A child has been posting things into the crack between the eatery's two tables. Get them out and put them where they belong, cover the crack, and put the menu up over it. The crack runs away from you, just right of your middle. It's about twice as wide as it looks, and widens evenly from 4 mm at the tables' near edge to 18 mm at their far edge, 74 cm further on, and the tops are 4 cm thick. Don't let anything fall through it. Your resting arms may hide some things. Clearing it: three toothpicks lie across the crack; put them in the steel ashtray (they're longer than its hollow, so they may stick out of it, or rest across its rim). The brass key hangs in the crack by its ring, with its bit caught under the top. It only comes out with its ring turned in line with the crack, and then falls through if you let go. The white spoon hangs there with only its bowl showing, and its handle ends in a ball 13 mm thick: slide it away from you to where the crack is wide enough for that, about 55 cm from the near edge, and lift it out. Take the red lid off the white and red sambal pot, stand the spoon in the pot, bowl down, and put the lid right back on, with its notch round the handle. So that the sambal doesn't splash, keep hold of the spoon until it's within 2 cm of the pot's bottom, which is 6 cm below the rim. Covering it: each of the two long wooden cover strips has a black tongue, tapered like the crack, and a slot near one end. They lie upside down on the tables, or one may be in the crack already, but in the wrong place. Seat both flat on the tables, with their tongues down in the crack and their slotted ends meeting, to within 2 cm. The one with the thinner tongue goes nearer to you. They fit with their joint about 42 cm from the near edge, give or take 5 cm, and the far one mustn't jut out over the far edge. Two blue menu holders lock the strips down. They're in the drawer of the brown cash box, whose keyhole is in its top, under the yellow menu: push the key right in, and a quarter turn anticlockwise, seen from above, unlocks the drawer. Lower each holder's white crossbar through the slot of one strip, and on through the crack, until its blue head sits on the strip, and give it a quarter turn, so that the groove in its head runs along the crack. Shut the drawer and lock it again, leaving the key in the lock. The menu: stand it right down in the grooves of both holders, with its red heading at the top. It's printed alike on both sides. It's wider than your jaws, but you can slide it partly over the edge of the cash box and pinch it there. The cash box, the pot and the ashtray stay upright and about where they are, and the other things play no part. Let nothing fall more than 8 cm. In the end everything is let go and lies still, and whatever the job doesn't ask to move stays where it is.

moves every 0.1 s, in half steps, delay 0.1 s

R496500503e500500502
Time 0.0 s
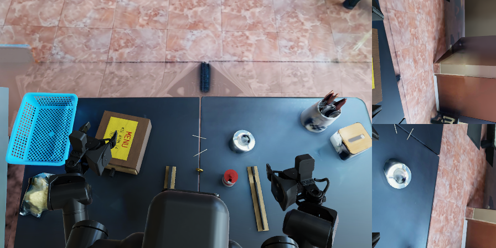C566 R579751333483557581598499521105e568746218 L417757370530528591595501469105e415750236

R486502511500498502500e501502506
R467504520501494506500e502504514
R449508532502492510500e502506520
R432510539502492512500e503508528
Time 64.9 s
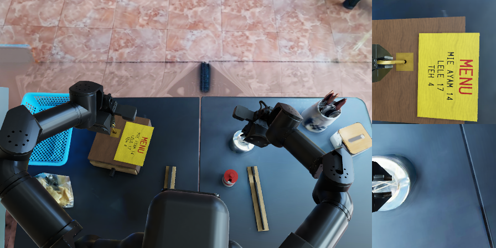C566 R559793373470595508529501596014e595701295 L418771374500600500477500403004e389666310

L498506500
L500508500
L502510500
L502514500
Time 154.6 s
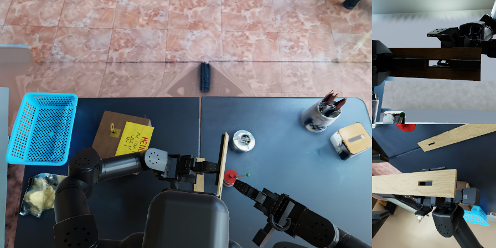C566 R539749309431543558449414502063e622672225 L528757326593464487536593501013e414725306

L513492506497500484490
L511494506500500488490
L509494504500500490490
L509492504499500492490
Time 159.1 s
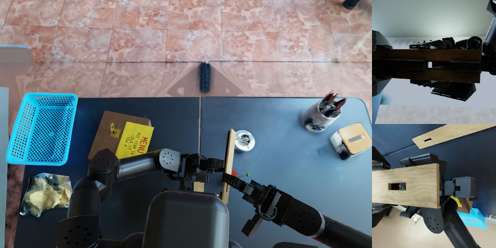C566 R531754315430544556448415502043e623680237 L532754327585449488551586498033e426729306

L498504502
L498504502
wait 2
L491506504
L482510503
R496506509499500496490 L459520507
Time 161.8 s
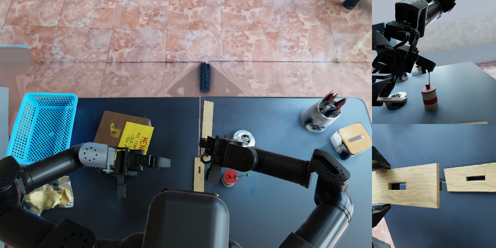C566 R516788365481584550403475505043e592703297 L477755329597524498477595520033e370695285

R482540560499498474490 L443496498508496523500
R485542562497500474490 L441496499508496523500
R482540560497500474490 L443498498508496523500
R488546547500500478490 L437498499509496525500
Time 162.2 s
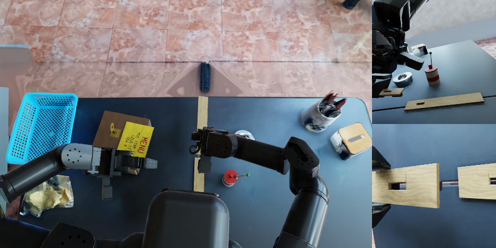C566 R512797376496588548400492504043e576706305 L465755328591541503460588524033e365689276

R494552534501500484490 L431498498509496527500
R499548518498500490490 L443496500508496523500
R501528508 L445496500508496523500
R503508504 L437498499509496527500
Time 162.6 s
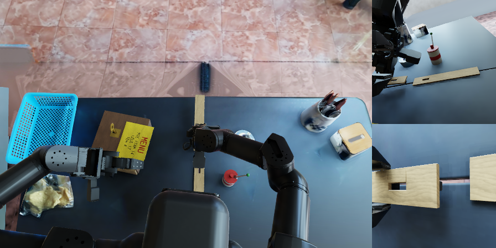C566 R510804381502588548400500504043e564709308 L452755328582556509444578526033e362684268

L443498502508496523500
L447506501508496523500
L439518499507496529500
L455514498506496521500
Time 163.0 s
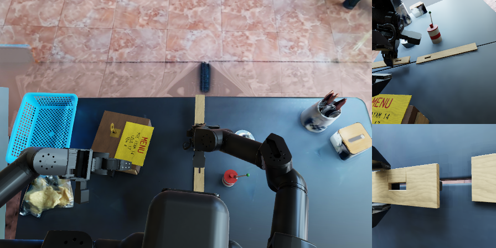C566 R511805381502588548400500504043e564709308 L439758328569571515428564528033e360681261

L465526500508496521500
L461546499509496529500
L471540495504496522500
L477544494504496520500
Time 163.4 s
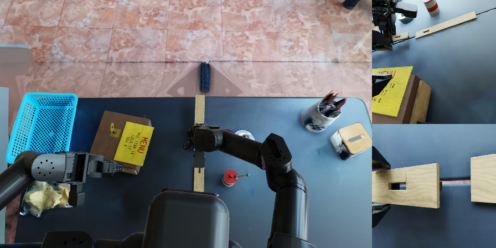C566 R511805381502588548400500504043e564709308 L431764329556580521418550529033e360681258

L469558497507496525500
L476554492504496522500
L478554492504496522500
L475562494507496527500
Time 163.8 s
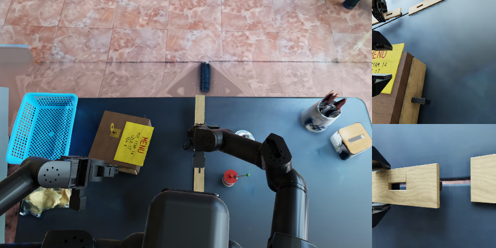C566 R511805381502588548400500504043e564709308 L425774329540587527410533527033e360681259

L478556492504498522500
L482552491504498520500
L477550496506496521500
L482548491503498518500
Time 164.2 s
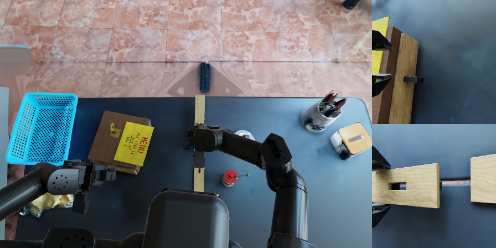C566 R511805381502588548400500504043e564709308 L418786329523592533404514526033e361684262

L488536492502498514500
Re503510493 L489530496502498512500
Re505510493 L489526496502498510500
L491522497501498508500
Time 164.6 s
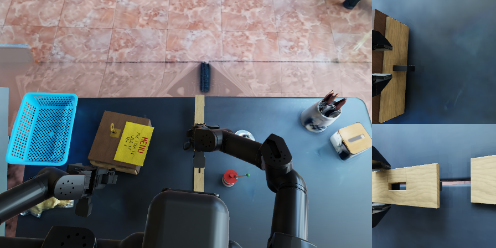C566 R510805380502588548400500504043e564710308 L416791329515593535403507524033e361685263

R504500501 L493518497
R504500501 L495516497501500504500
R504500501 L495514497501500506500
L497514496
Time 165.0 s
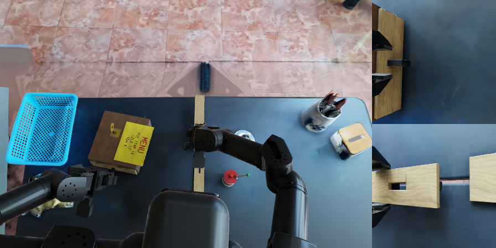C566 R510805380502588548400500504043e564710308 L415793329511593536403503524033e361686265

L496514499501500504500
L495514497
L497510496500500502500
L500506498
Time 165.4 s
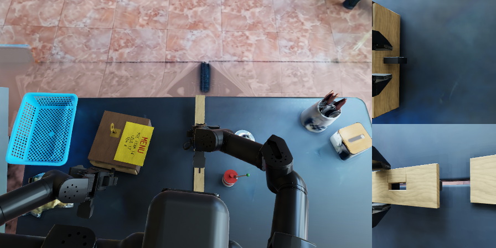C566 R511805381502588548400500504043e564710308 L414795328509593537403501524033e362687266

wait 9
R502502500
R504506499
R506510499
R506508499
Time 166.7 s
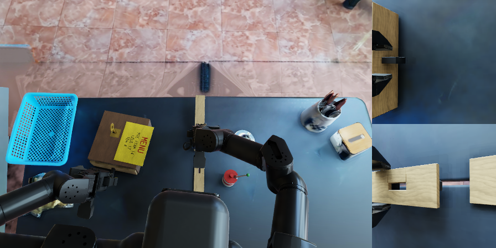C566 R511805380502588548400500504043e564711308 L414795328509593536403500524033e362687266

R506508499
R504510501
R504512501
R502512500
